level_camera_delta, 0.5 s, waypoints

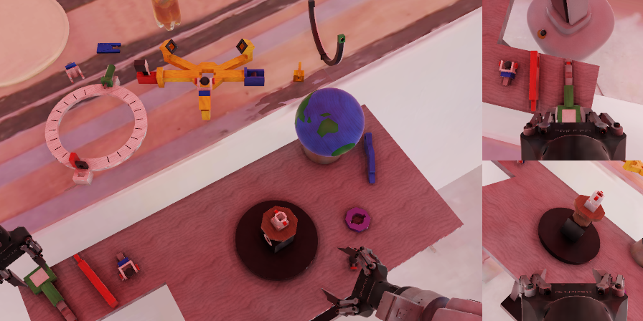R 168 930 251, -47 71 53, 37 -38 85, 78. L -372 908 234, 16 97 -16, -73 1 -69, 40. Camera 882, 0 89 46, 100 0 0

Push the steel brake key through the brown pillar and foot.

R500500500500500500501 L513556485503500504499
